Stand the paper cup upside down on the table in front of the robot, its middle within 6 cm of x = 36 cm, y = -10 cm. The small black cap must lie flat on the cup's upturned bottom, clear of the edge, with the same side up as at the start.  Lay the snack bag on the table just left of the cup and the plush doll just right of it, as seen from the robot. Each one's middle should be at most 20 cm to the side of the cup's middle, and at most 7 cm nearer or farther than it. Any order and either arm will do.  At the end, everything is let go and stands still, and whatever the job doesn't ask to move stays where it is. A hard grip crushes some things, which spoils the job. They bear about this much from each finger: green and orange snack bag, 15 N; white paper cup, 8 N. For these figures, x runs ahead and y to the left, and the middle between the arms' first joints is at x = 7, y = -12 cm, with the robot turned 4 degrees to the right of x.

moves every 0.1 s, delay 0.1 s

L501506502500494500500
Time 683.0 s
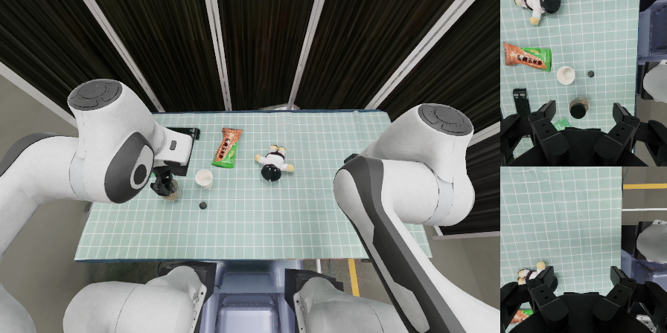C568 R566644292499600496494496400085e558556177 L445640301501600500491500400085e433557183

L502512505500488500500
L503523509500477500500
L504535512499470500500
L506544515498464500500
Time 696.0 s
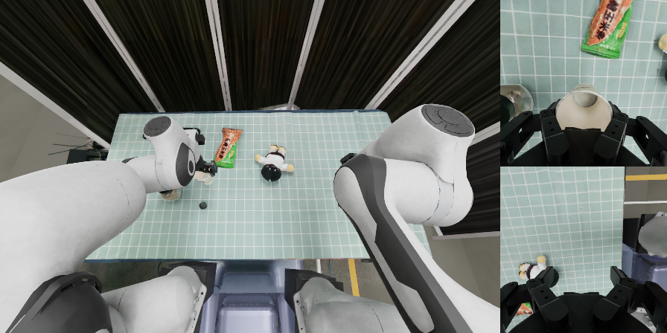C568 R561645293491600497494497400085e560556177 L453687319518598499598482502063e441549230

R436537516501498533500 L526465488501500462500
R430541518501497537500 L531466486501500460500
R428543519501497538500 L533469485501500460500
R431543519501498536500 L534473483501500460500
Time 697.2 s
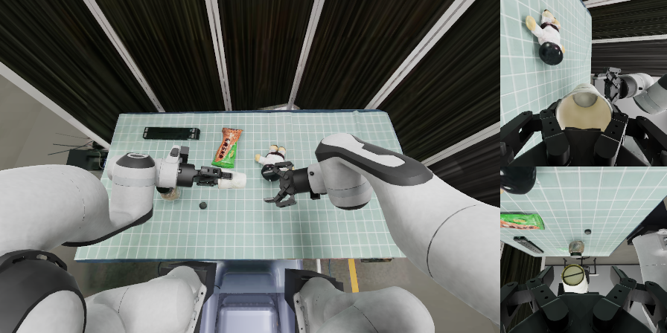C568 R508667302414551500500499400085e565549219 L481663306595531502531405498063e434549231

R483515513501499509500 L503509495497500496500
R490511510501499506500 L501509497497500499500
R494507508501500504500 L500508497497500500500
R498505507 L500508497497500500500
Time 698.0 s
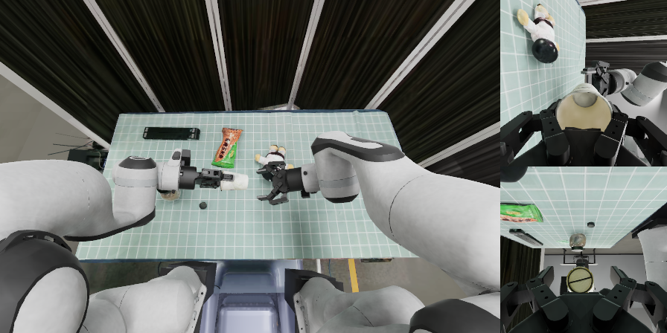C568 R503671304409542499501500400085e560551230 L482664305597526501526403499063e433550235

R499505503 L500503499
R499504502
R499503501
hold
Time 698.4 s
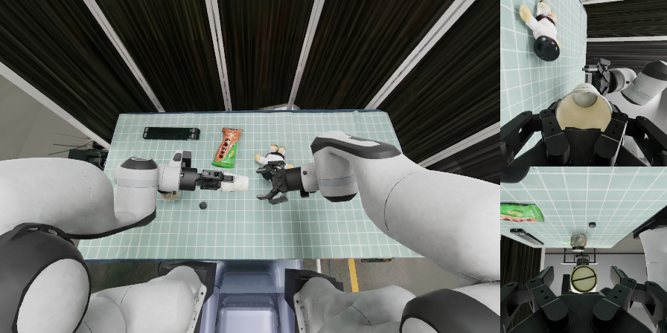C568 R502672305409542499501500400085e559551232 L482665305597525501525403501063e433550237

hold
R500498500
R501498499
R501498499
R501498499
R500498499
R500498499
R500498499
R500498499
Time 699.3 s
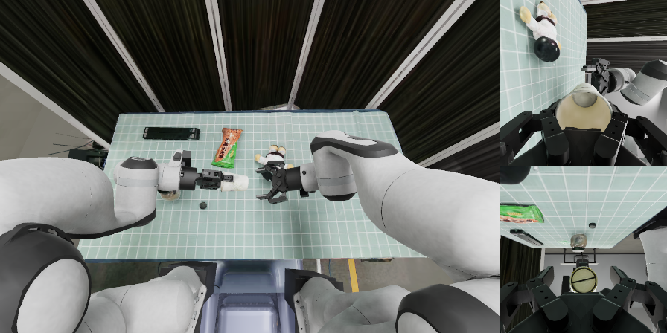C568 R502672305409542499501500400085e559551233 L482665305597526501526403500063e433550237

R500498499
R500498499
R500498499
R500498499
R500498499
R500498499
R500498499
R500498499
R500498499
R500498499
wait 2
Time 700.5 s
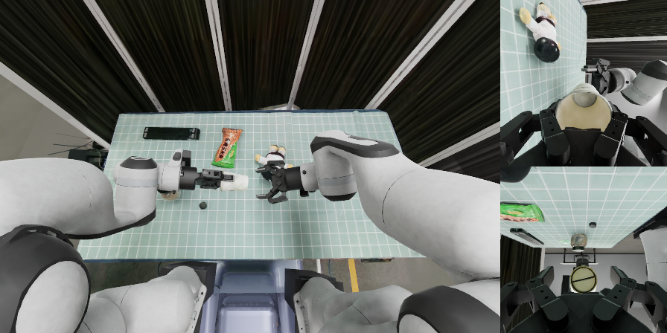C568 R502672306409542499501501400085e559551232 L482665305597526501526403500063e433550236

R501501498
R501501498
R501501498
hold
hold
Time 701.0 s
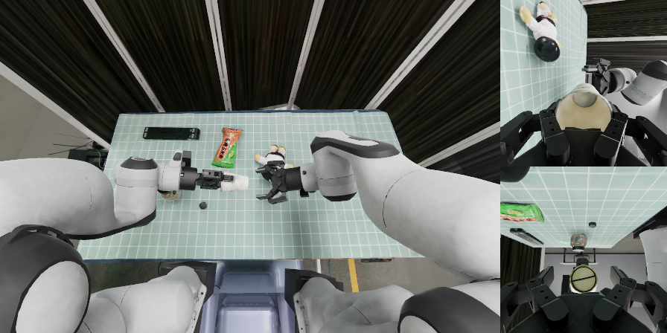C568 R502672305409542499501500400085e559551232 L482665305597526501526403500063e433550236

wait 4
R489501500
R478502499
R465504499
R456506499
R457508499
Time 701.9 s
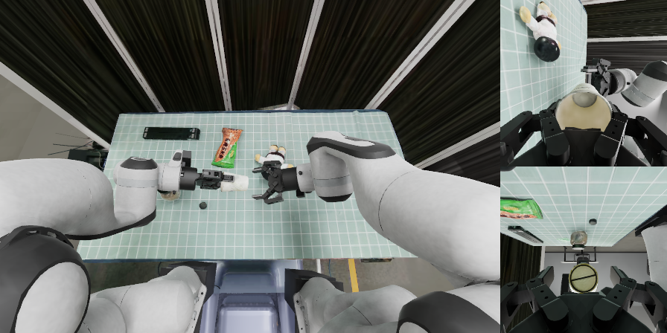C568 R497671305409541500500501400085e558551232 L482665305597526501526403500063e433550236

R462509500
R471509502
R477509505
R484509507
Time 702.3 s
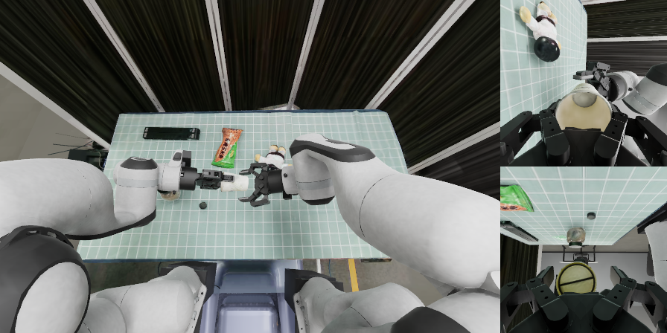C568 R487671303409541499501501400085e556551231 L482665305597526501526403500063e433550236

R489509508
R492509509
R493509509
R493509509
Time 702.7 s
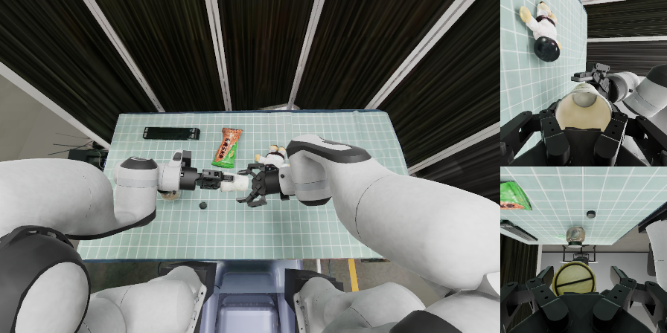C568 R485671302409541500501501400085e555551231 L482665305597526501526403500063e433550236

R494510508
R495510506
R497508504
R499505502
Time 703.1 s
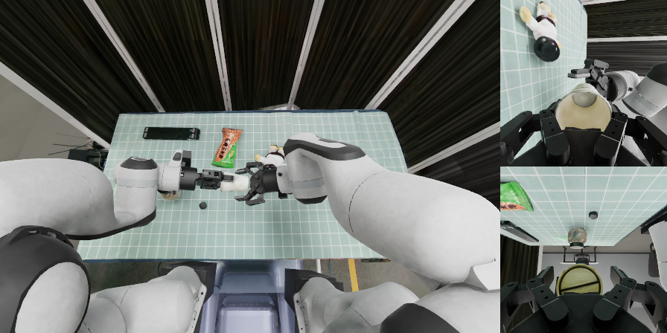C568 R484672304409542500501500400085e554552233 L482665305597526501526403500063e433550236

hold
R501498500
R501496499
R501496499
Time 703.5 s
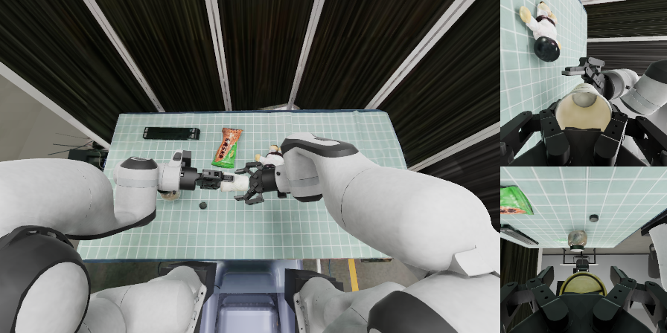C568 R483674305410543499501500400085e552552235 L482665305597526501526403500063e433550236

R501496498
R501496498
R501496498
R501496498
R501496498
R501496498
R501496498
R501497498
R501498498
R502499497
R502500497
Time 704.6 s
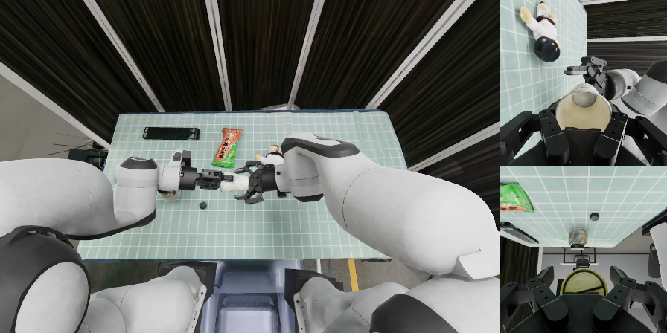C568 R483673305409542499501500400085e553552234 L482665305597526501526403500063e433550236

R502501497
R501500499
R501500500
R500500501500500500465
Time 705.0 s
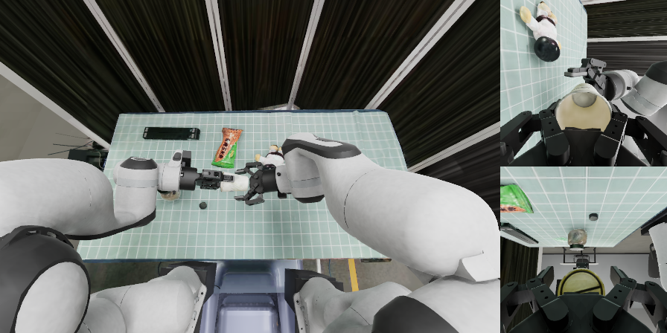C568 R483673304409542499501500400085e553552234 L482665305597526501526403500063e433550236

R500500500500500500465
R500500500500500500465
R500500500500500500480
R500500500500500500494
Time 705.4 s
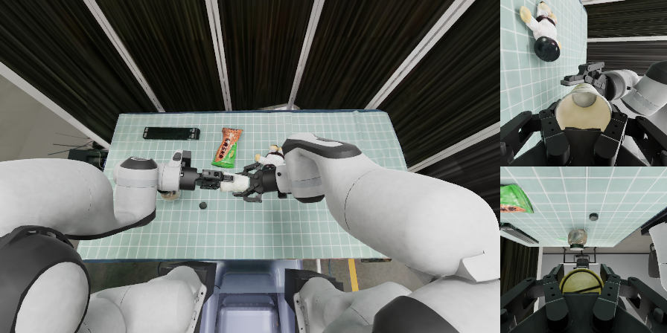C568 R484673304409542499501500400052e553552234 L482665305597526501526403500063e433550236

hold
hold
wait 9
L500500501500500500522
L500500501500500500522
